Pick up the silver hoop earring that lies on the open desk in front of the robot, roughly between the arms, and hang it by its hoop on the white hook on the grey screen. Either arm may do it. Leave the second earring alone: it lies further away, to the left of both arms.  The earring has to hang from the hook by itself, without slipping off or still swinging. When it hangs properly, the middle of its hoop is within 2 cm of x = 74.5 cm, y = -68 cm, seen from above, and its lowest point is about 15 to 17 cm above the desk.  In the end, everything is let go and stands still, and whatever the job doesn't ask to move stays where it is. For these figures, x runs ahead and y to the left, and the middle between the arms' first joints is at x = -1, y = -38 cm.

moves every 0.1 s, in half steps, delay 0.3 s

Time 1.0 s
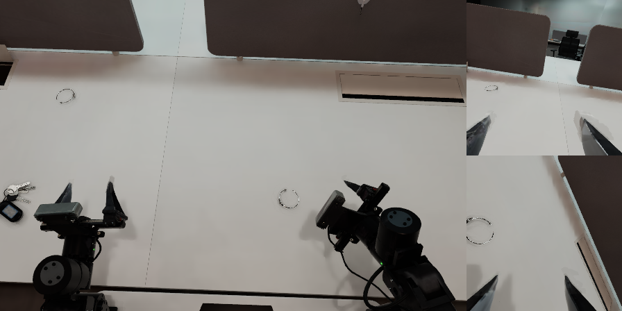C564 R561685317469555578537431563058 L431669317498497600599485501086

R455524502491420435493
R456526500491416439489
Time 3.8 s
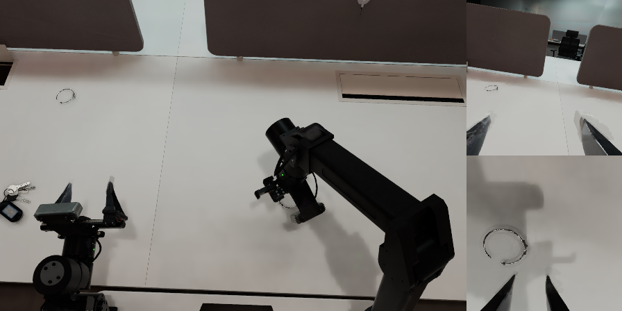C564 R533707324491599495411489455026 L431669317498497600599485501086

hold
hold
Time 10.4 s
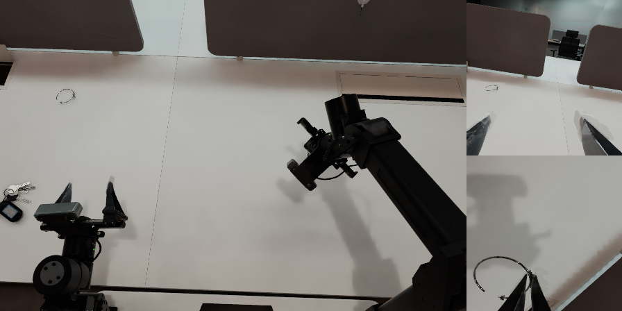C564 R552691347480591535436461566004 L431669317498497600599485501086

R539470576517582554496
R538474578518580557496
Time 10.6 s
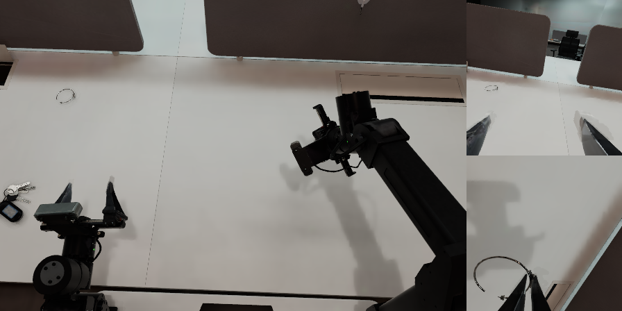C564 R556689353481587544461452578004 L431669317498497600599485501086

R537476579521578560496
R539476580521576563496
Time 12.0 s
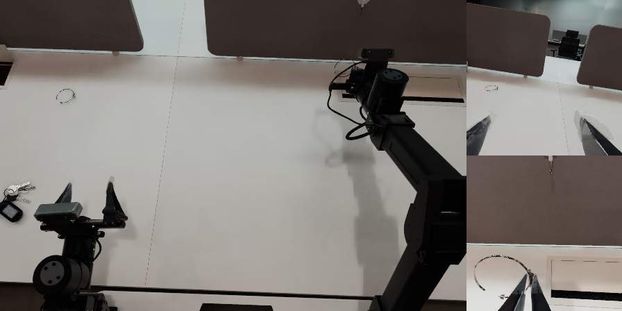C564 R581679401494536593600506504004 L431669317498497600599485501086

R522470573527512550496
R521474575517508526496
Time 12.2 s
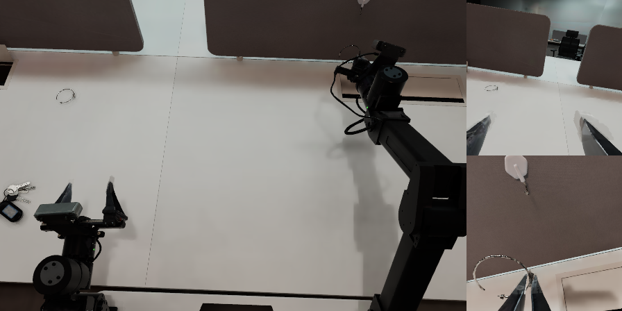C564 R585678411497522597592538494004 L431669317498497600599485501086

R516482560508504509496
R510492547
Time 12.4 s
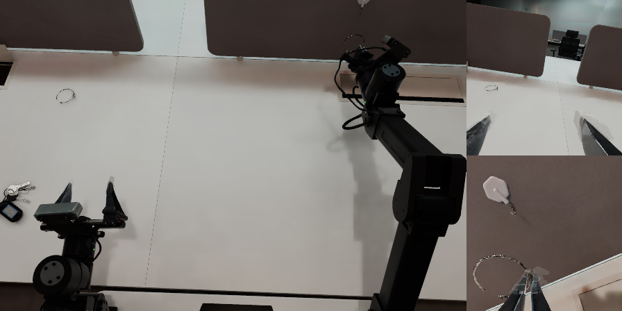C564 R587677416498515599584554493004 L431669317498497600599485501086

R505496531
R503496523
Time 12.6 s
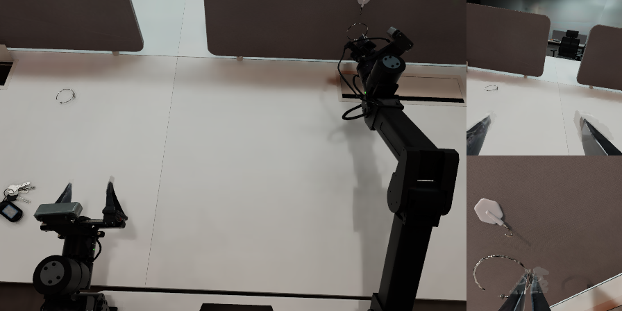C564 R589675424500510600578562494004 L431669317498497600599485501086

R502494513
R501492505
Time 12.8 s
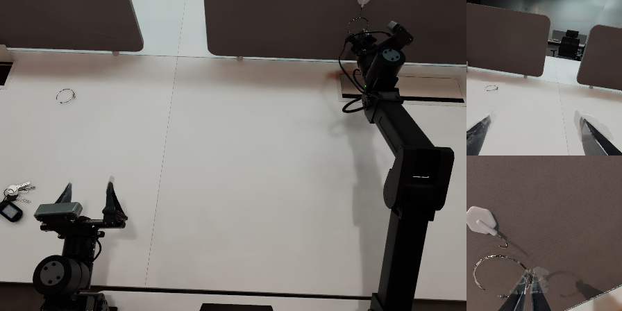C564 R590675429500510600577563494004 L431669317498497600599485501086

R501492503
R501490503506500501496
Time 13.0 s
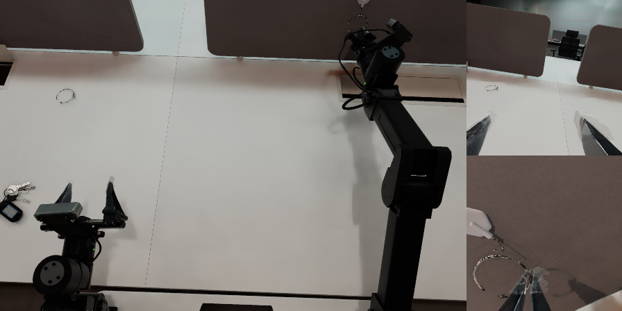C564 R590675431500510599577563493004 L431669317498497600599485501086

R502490501
R502490501
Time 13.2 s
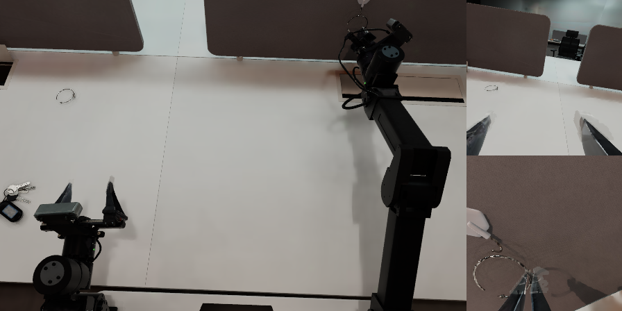C564 R590675431500511599577563493004 L431669317498497600599485501086

R499490502
R499492502
R497492501
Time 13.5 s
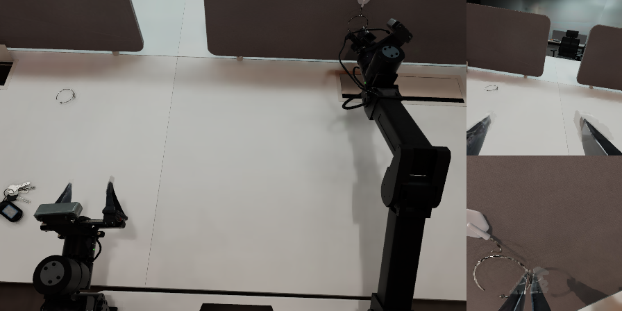C564 R590675431501510599577563493004 L431669317498497600599485501086

R497492501
R499492502
R499492502
R497492501
R496486511
R492480521
R493486517
R493496517
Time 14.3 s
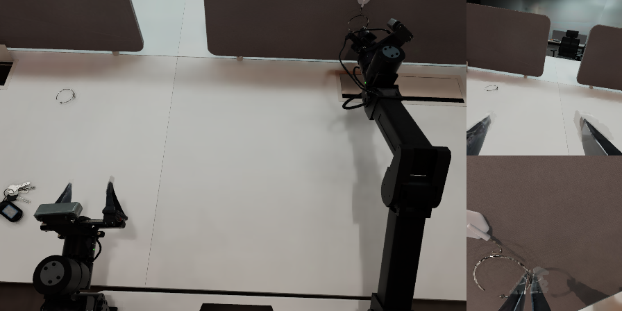C564 R590675432501510600577563493004 L431669317498497600599485501086

R494500518
R495500516
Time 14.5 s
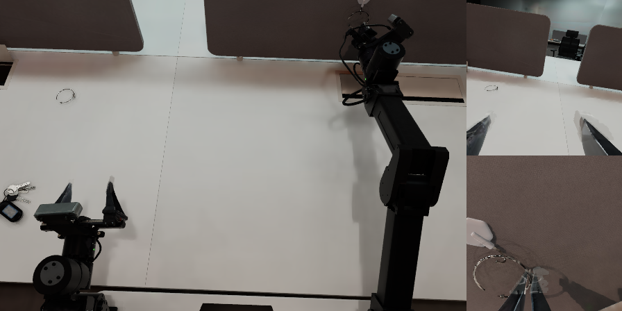C564 R590673433501509600577563494004 L431669317498497600599485501086

R496500511
R497500510
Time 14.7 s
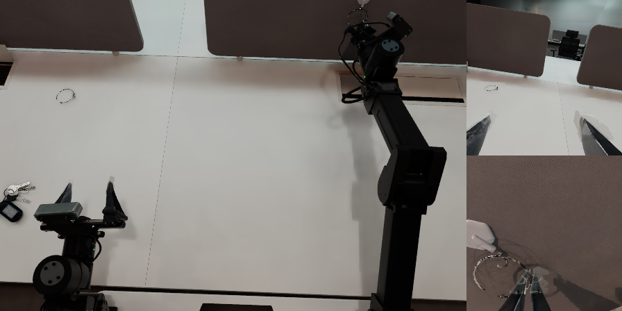C564 R590673435500509600577563494004 L431669317498497600599485501086

R499504506
R499508502
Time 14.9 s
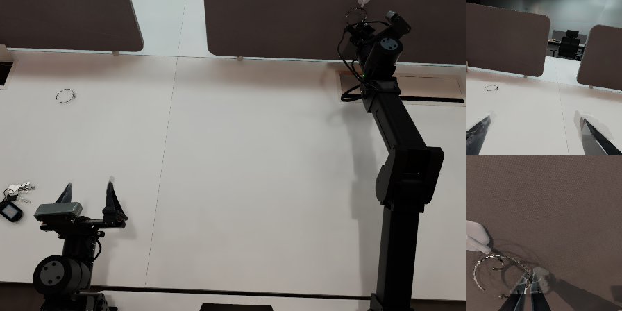C564 R589674436500509600577563494004 L431669317498497600599485501086

R498508499
R498508499
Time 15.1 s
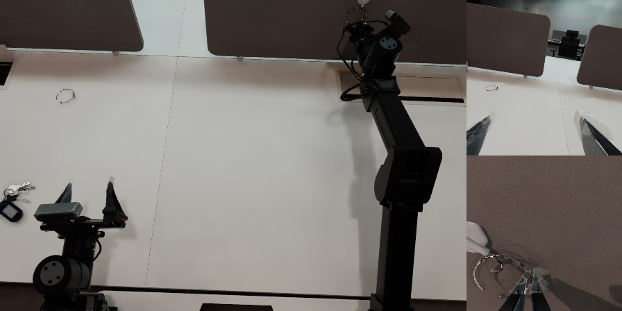C564 R589674437500509600577563494004 L431669317498497600599485501086

hold
hold
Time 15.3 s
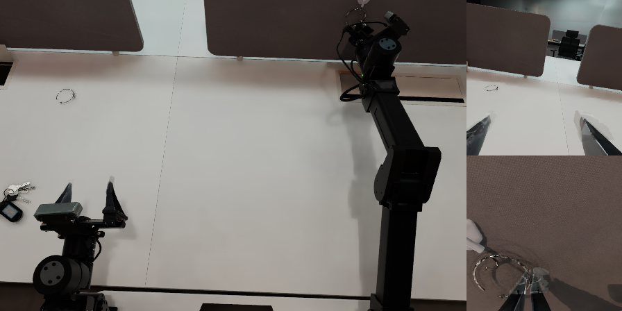C564 R589676437500510600577563494004 L431669317498497600599485501086

R497496501
R499496502
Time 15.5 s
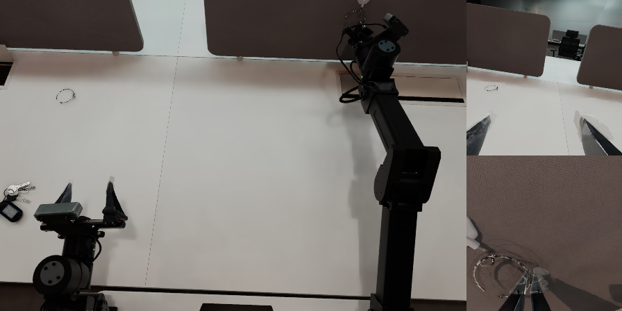C564 R589676437500509600577563494004 L431669317498497600599485501086

R499496502
R497496501
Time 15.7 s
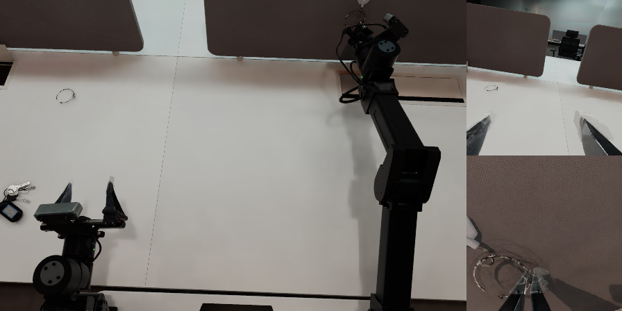C564 R589676437500509600577563494004 L431669317498497600599485501086

R497496501
R499496502
R499496502
R499496502
R497496501
R497496501
R497496501
R497496501503500499520
R497496501503500499520
R500498500500500500514
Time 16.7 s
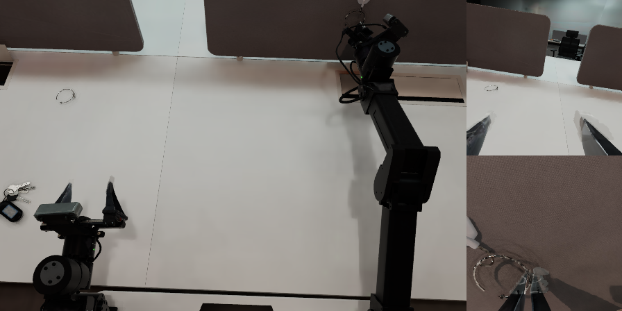C564 R589676437500509600577563494004 L431669317498497600599485501086

hold
hold
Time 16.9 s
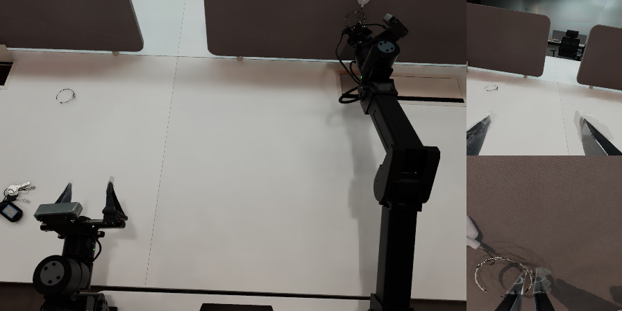C564 R589676437500508600577563494015 L431669317498497600599485501086

hold
hold
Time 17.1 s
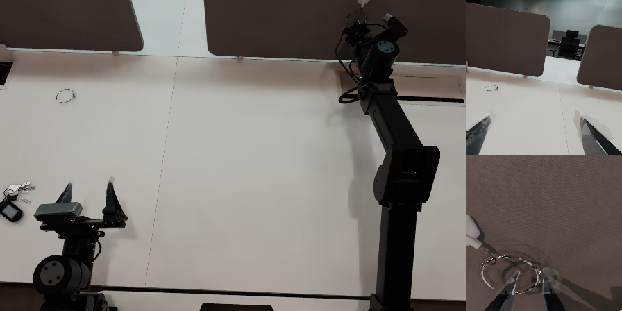C564 R589676437500508600577563494022 L431669317498497600599485501086

R500496479
R500494461
R500474444504502500527
R500454444510502499527
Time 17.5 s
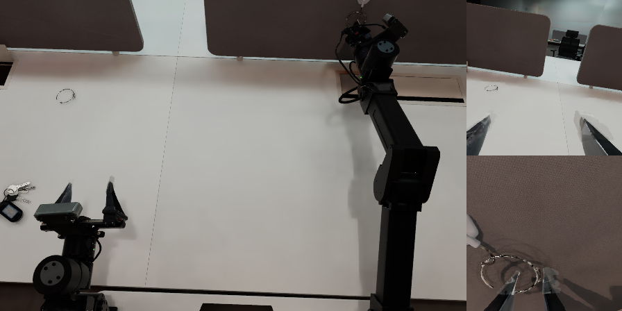C564 R589677436500510600577563494022 L431669317498497600599485501086

R499452451510500499515
R498466467505500499500
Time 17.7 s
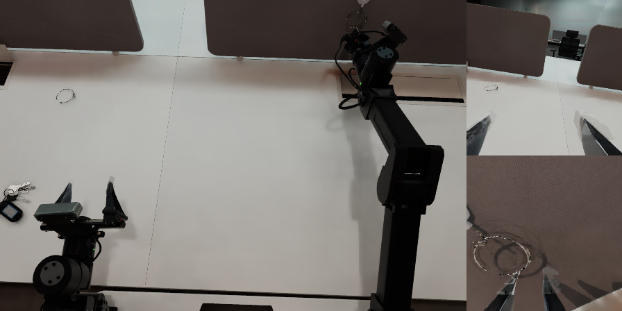C564 R589680432500512599577563492028 L431669317498497600599485501086

R499458462503500499531
R497444450503500499531
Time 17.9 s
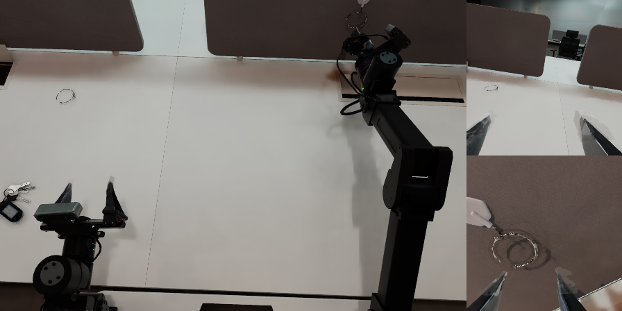C564 R589677428501511599577563493047 L431669317498497600599485501086

R498450464504500500518
R499472486
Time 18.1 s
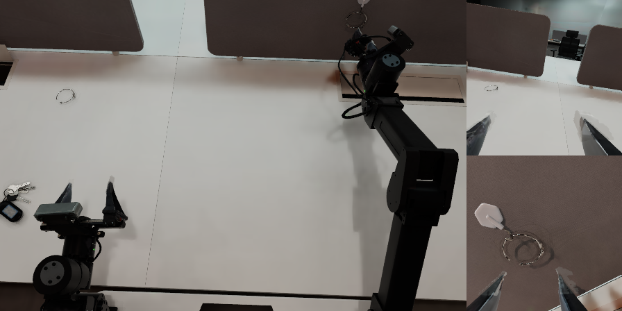C564 R589674424501510600577563493055 L431669317498497600599485501086

hold
hold
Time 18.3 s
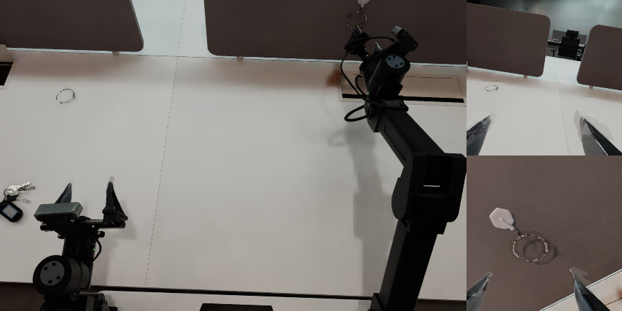C564 R589668419501509600577563494078 L431669317498497600599485501086

hold
hold
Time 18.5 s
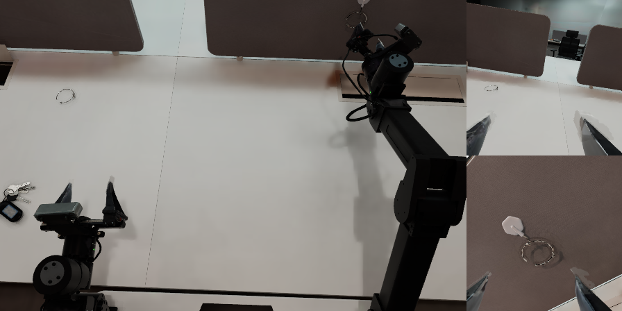C564 R589666419501508600577564494079 L431669317498497600599485501086

hold
hold
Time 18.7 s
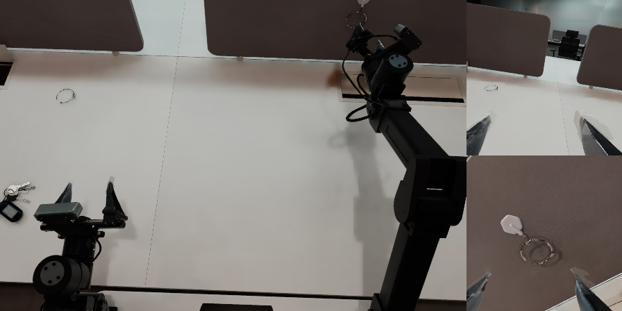C564 R589667418501508600577564494079 L431669317498497600599485501086

hold
hold
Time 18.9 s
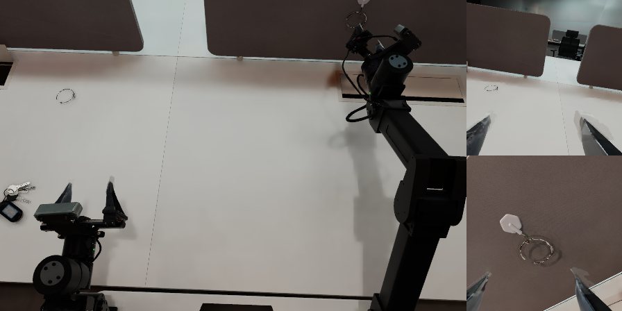C564 R589667418501508600577564494079 L431669317498497600599485501086

hold
hold
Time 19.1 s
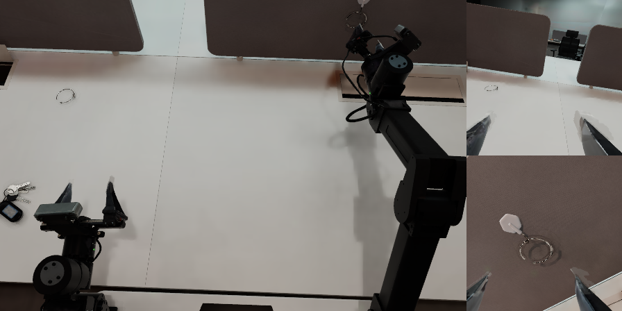C564 R589667418501508600577564494079 L431669317498497600599485501086

hold
hold
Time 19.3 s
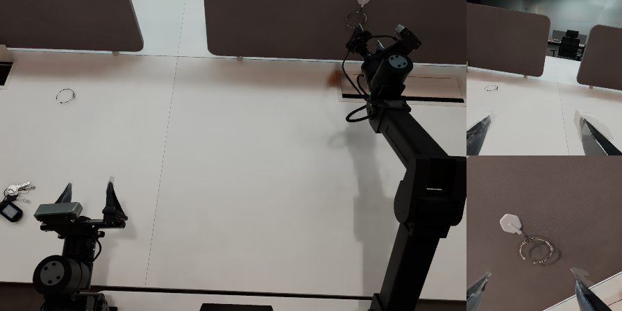C564 R589667418501508600577564494079 L431669317498497600599485501086

hold
hold
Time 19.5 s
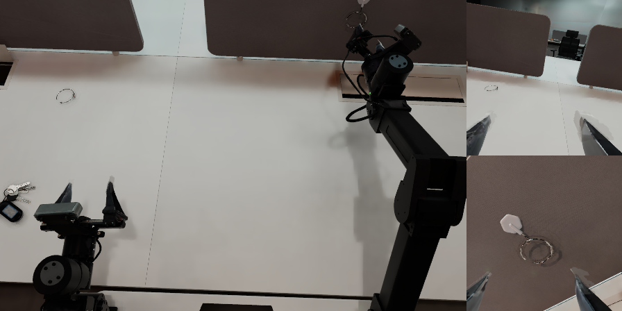C564 R589667418501508600577564494079 L431669317498497600599485501086

hold
hold
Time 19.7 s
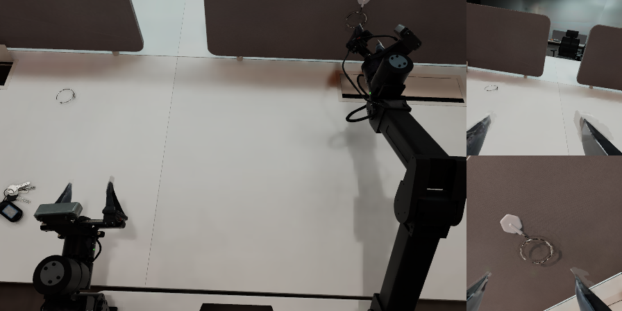C564 R589667418501508600577564494079 L431669317498497600599485501086

hold
hold
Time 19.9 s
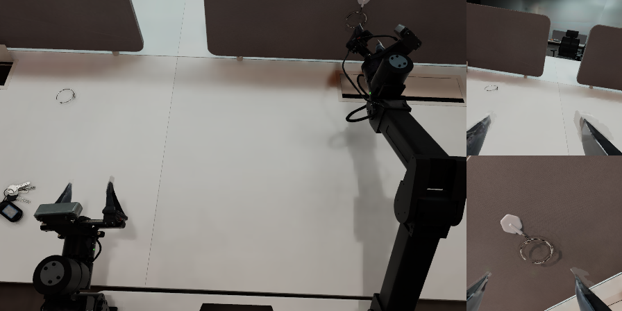C564 R589667418501508600577564494079 L431669317498497600599485501086

done
